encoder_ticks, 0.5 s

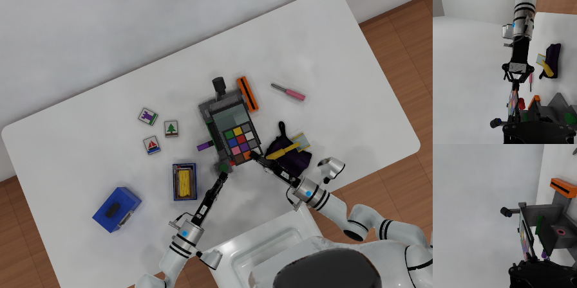R joints -14 114 -152 -61 28 -55 78, 301 -52 149, 87 50 0, 0 -1 -100, 4. L joints 6 -107 127 57 23 58 53, 281 47 141, 54 -83 -9, -14 1 -99, 31. Camera 275 76 1087, 10 -6 -99, -44 -90 1
1886,3350,319,1353,2372,1417,2931,4,2112,833,3495,2696,2309,2712,2647,31

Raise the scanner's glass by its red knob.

1883,3247,339,1198,2379,1517,2921,0,2112,833,3495,2695,2309,2712,2647,32
